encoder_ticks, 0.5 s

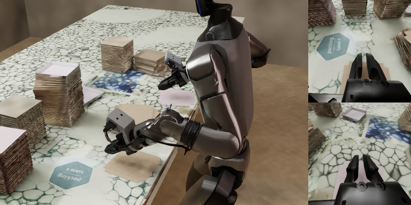R joints 26 -44 -5 -50 43 36 -10, 210 -174 41, 82 22 -53, 26 -96 0, 10. L joints 18 23 23 -44 -23 53 -15, 221 220 34, 81 -11 -58, -14 -99 0, 10. Camera -174 975 620, 30 -83 -47, -94 -33 0
2348,1551,1990,1473,2543,2462,1940,10,2252,2311,2305,1544,1781,2655,1875,10

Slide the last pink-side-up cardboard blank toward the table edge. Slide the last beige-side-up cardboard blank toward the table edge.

2296,1595,2104,1629,2438,2359,1967,10,2242,2301,2225,1653,1832,2575,1897,10
